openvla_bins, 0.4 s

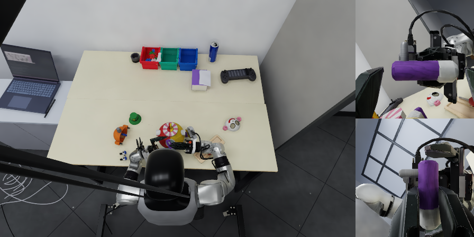R -27 120 930, -97 -9 -21, -21 -4 98, 17. L -43 124 931, 89 -32 -33, 38 92 13, 77. Camera 1058, -2 -47 -88

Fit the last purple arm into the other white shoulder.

128 128 128 128 128 128 0 128 128 127 128 128 128 233
